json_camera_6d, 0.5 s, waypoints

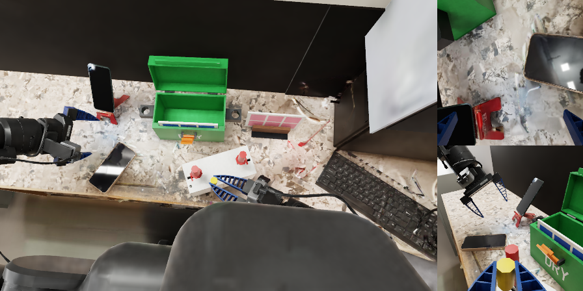R -5 87 672, -86 -39 34, 50 -81 32, 16. L -373 -27 835, 53 -3 85, -31 92 22, 101. Camera 914, 0 -26 -97
{"right": {"position": [-0.005, 0.087, 0.672], "rotation": [-0.144, -0.444, -0.885, 0.498, -0.805, 0.323], "gripper": 0.016}, "left": {"position": [-0.373, -0.027, 0.835], "rotation": [0.792, 0.380, -0.477, -0.310, 0.925, 0.221], "gripper": 0.101}}

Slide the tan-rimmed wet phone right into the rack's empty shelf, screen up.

{"right": {"position": [-0.005, 0.087, 0.672], "rotation": [-0.145, -0.444, -0.884, 0.498, -0.805, 0.323], "gripper": 0.000}, "left": {"position": [-0.380, 0.040, 0.850], "rotation": [0.747, -0.100, -0.658, 0.241, 0.962, 0.127], "gripper": 0.101}}
